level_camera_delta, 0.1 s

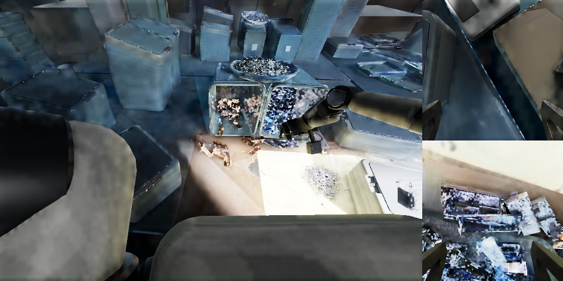R 324 477 470, -9 93 35, -97 0 -25, 76. L -420 230 125, 31 93 -21, -57 0 -82, 89. Base. Camera 531, -1 73 68, 100 1 0

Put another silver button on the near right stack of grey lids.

R499503500500500500501 L500500500500500500500 B500500500
